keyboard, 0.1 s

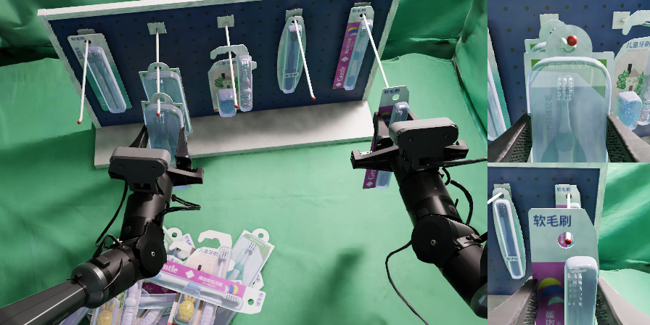R 212 626 422, -11 22 97, 99 0 11, 40. L -145 671 428, 7 5 100, 100 1 -8, 54. Camera 908, -2 87 49, 100 2 0

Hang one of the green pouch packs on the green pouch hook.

R> x11 L> f1 w5 i1 x11
